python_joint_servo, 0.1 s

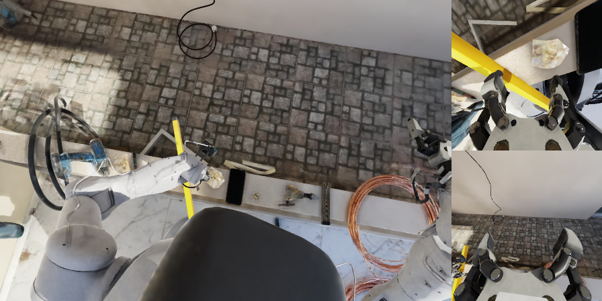R joints -54 -51 99 -111 -38 -4 63, 559 -338 649, 93 28 -24, 29 -96 -2, 120. L joints 63 -57 -30 -83 40 29 -55, 319 200 79, 13 -1 -99, -22 -98 -1, 87. Camera 178 25 1214, 23 9 -97, 37 -93 0
right.servo_j([-0.948, -0.882, 1.733, -1.933, -0.655, -0.077, 1.105])
right.gripper.move(0.120)
left.servo_j([1.097, -0.999, -0.515, -1.444, 0.699, 0.502, -0.967])
left.gripper.move(0.087)

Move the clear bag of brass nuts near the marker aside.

left.servo_j([1.089, -1.060, -0.517, -1.421, 0.709, 0.565, -0.963])
left.gripper.move(0.090)
